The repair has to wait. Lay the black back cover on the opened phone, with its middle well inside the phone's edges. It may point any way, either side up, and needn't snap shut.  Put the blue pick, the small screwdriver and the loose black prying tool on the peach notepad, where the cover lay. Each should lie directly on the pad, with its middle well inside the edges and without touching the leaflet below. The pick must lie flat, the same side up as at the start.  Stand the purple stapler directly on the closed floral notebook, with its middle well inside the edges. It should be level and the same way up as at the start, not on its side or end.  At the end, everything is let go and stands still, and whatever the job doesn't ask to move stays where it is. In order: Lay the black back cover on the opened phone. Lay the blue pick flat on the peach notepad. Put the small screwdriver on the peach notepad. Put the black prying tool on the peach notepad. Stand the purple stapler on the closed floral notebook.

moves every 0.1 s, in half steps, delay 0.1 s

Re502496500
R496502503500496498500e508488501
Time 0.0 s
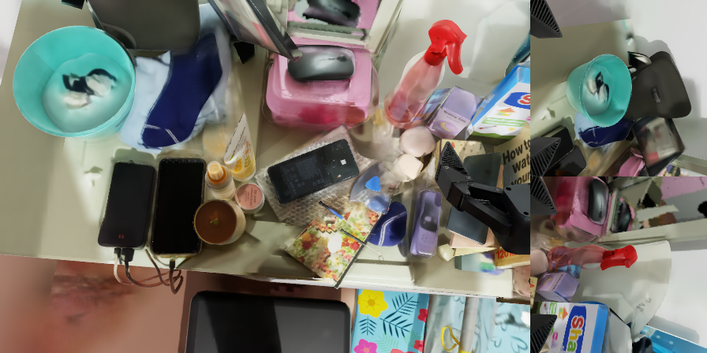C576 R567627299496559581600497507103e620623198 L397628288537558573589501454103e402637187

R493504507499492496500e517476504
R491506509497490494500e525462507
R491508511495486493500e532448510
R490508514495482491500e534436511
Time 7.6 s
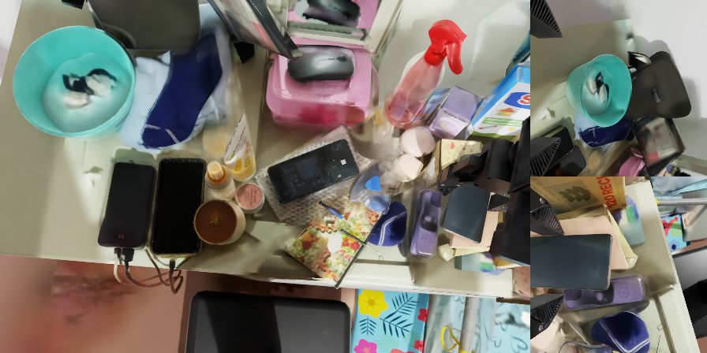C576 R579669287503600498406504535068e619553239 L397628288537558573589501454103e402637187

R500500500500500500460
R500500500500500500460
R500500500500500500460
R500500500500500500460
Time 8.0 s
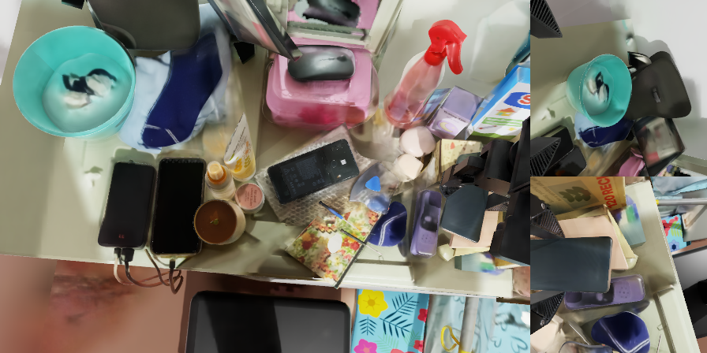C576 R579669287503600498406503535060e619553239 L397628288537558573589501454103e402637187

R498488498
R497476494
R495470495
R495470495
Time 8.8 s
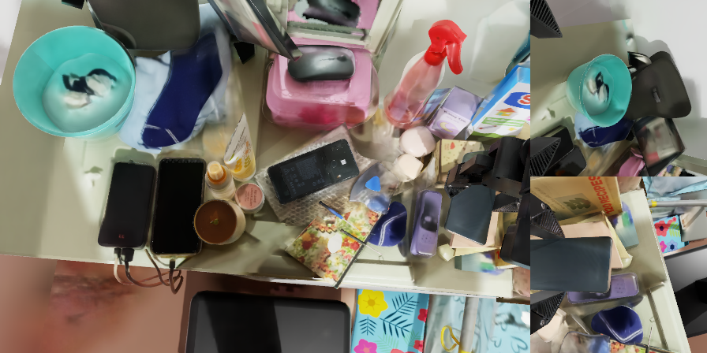C576 R578661285503600498406503535060e620550234 L397628288537558573589501454103e402637187

R490476483
R490476483
R490476485
R490476485
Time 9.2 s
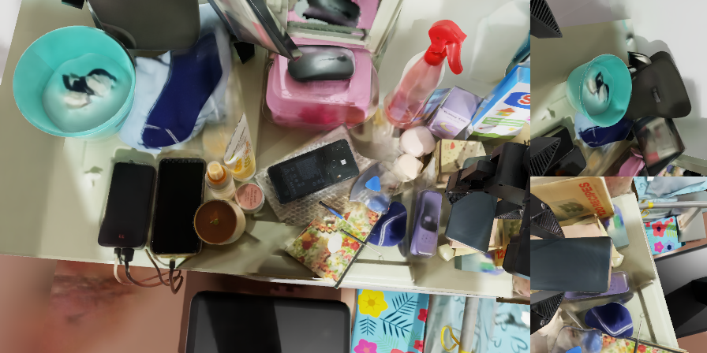C576 R576657282503600497406503535060e620548231 L397628288537558573589501454103e402637187

R492480487
R495488495
R500496498
hold
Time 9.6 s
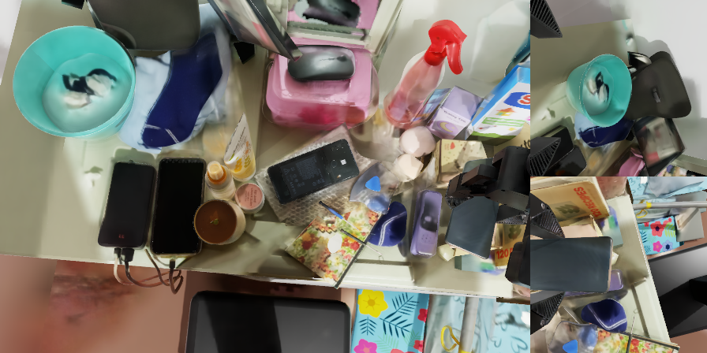C576 R575654280503600498406503535060e621548229 L397628288537558573589501454103e402637187

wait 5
R498500502502498500490e500500500
R497502508504494499490e499498504
R492504517508486499490e493496509
R489506524510480499490e490494516
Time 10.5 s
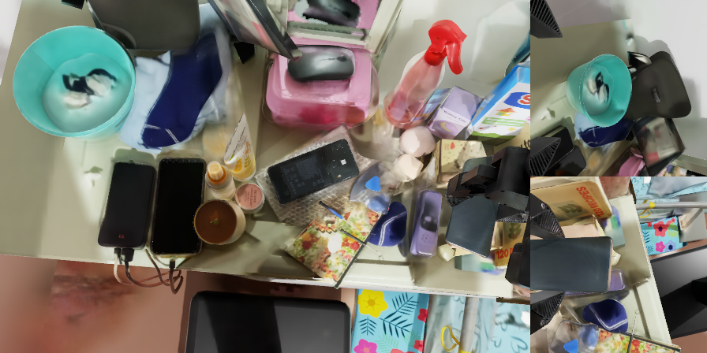C576 R575654281503600500405503532060e621547229 L397628288537558573589501454103e402637187

R484506529512474498490e489492520
R480508533514466498490e485492524
R474510534516460498490e482492527
R466512533514456498490e478492531
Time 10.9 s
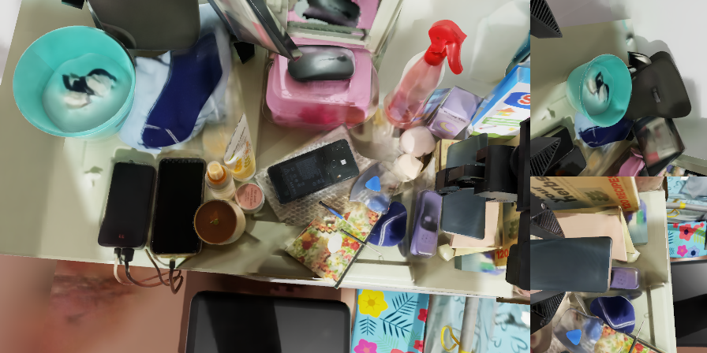C576 R572655288504599511401502512060e618546233 L397628288537558573589501454103e402637187

R458512530512450498490e475494536
R453514527512446498490e473494538
R448516521510442499490e471496540
R443520512508438497490e468500545
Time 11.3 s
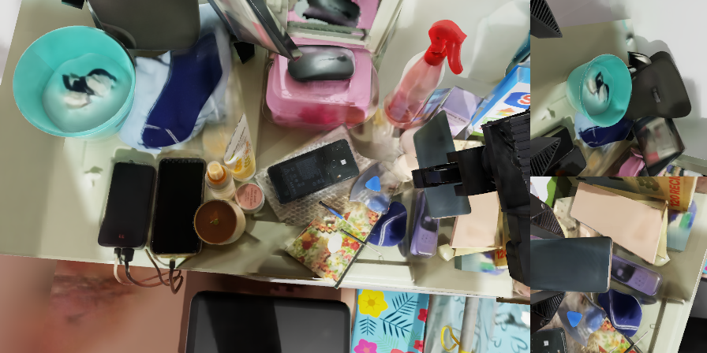C576 R563658294499598522403504475060e613545240 L397628288537558573589501454103e402637187

R440522506503434495490e466502547
R439524498501432494490e464504547
R443526498499434494490e462508548
R444528492497434492490e462510546
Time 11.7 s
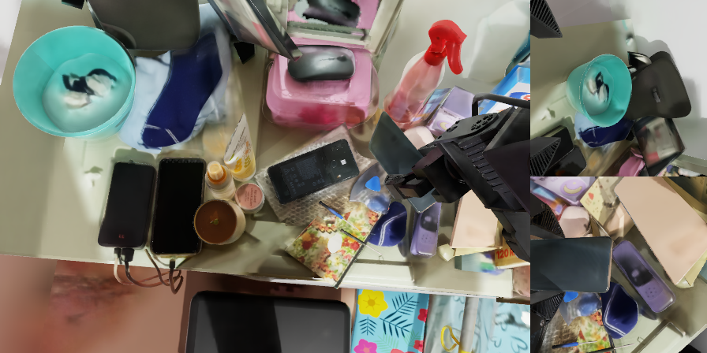C576 R551662296490597523430509429060e605545250 L397628288537558573589501454103e402637187

R448526489497436490490e460514546
R448524489497438490490e460516544
R450524491496440488490e459518542
R452522493496442486490e459520542
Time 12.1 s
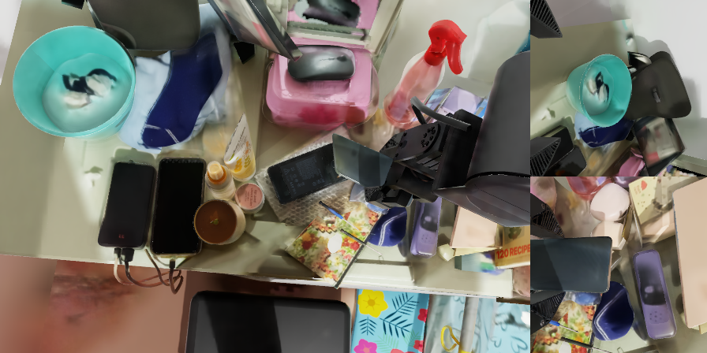C576 R542667296489598517469513406060e598548258 L397628288537558573589501454103e402637187

R453518497496446488490e461522538
R454514500498452488490e462522534
R456510502500458488490e464524531
R454508504501462490490e466524529
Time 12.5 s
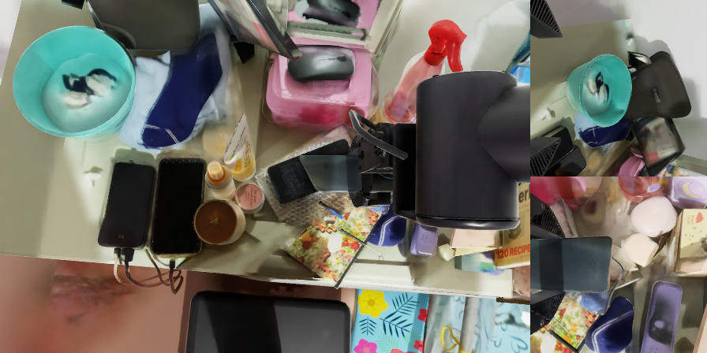C576 R535669296493599513501514401060e591551265 L397628288537558573589501454103e402637187

R454506504501466492490e469522525
R458502506503470492490e471520522
R460500506503474493490e474520518
R464500503501480496490e478518515
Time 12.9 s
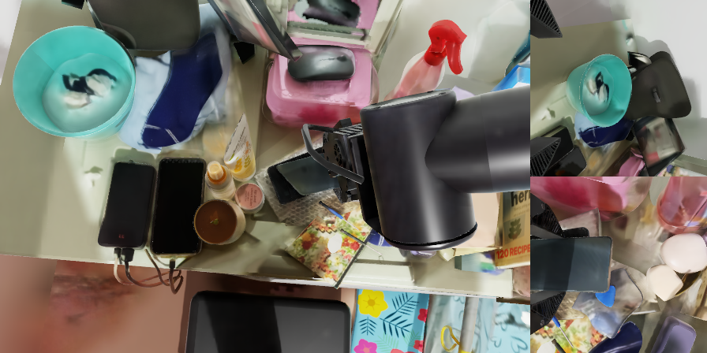C576 R527669299496599515525515404060e585555269 L397628288537558573589501454103e402637187

R470500500501484496490e482514513
R478500501502488498490e485512508
R486500500500494500490e493508505
R493502497e496504503
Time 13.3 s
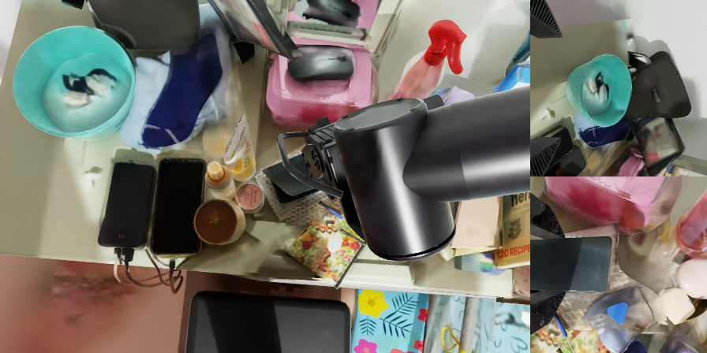C576 R521669300497599516535516408060e582557271 L397628288537558573589501454103e402637187

R496502499
hold
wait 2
R498504498
R498506500
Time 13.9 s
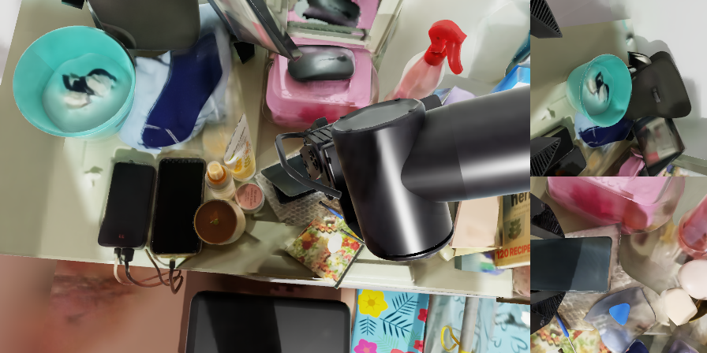C576 R521669300497599516536516408060e582558272 L397628288537558573589501454103e402637187

R500508500
R500506502
R500506500
R500506502
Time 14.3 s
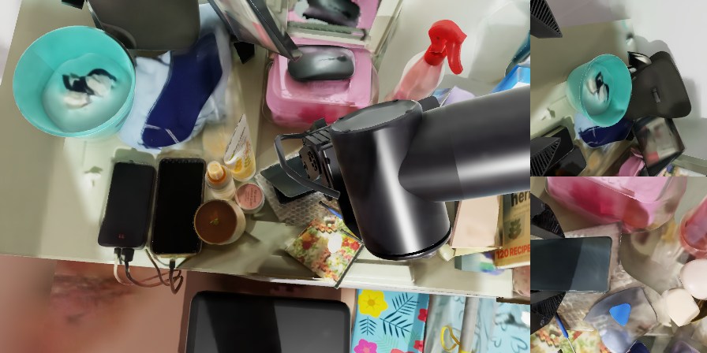C576 R521670300497599515536516408060e581559272 L397628288537558573589501454103e402637187

R500508502
R500508502
R500506500
hold
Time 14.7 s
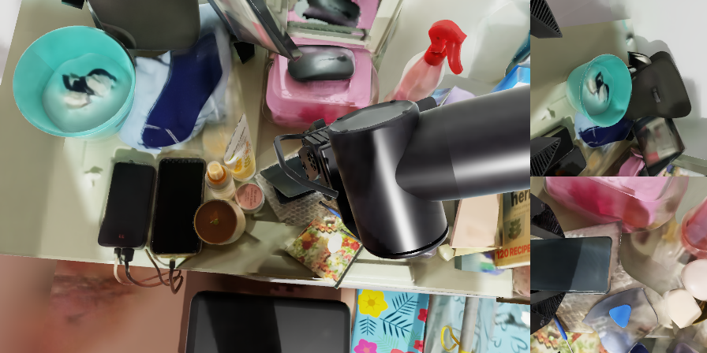C576 R521671300497599515536516408060e581559272 L397628288537558573589501454103e402637187

hold
hold
R502500502500500500514
R502500502500500500512
